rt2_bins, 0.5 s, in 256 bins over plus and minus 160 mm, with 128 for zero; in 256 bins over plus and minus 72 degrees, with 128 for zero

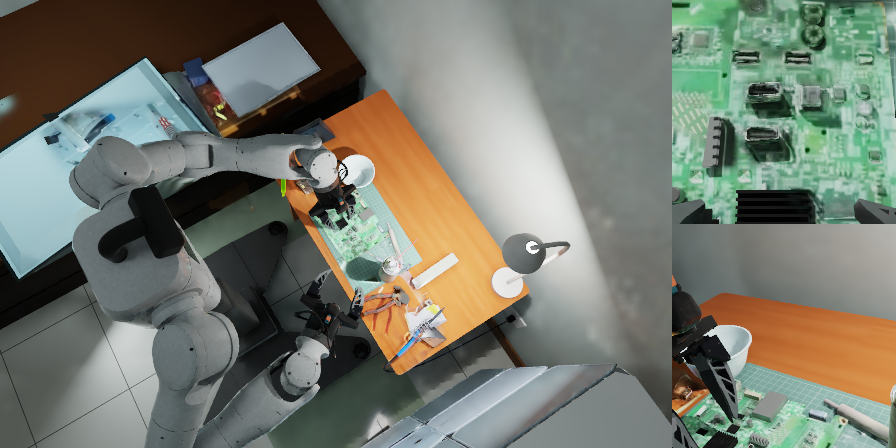R 319 -191 200, 78 54 -31, 53 -84 -14, 79. L 425 -8 39, 2 -47 -88, -100 -6 0, 51. Camera 193 -372 1393, 15 26 -95, 86 -51 0

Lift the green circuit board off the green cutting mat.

0 128 128 128 128 128 128 0 129 127 121 128 128 128 92
